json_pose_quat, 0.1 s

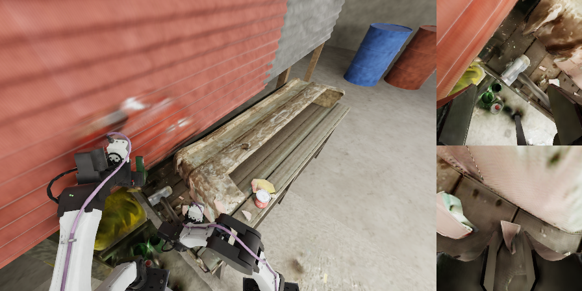R 237 60 19, 82 -20 -53, -24 -97 0, 31. L 278 291 323, 85 -1 -53, -2 -100 0, 87. Camera -86 -47 869, 70 5 -71, 8 -100 1
{"right": {"position": [0.237, 0.060, 0.019], "rotation": [0.059, 0.868, -0.104, 0.481], "gripper": 0.031}, "left": {"position": [0.278, 0.291, 0.323], "rotation": [0.004, 0.875, -0.007, 0.484], "gripper": 0.087}}

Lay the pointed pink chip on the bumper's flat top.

{"right": {"position": [0.237, 0.060, 0.017], "rotation": [0.056, 0.873, -0.109, 0.472], "gripper": 0.023}}
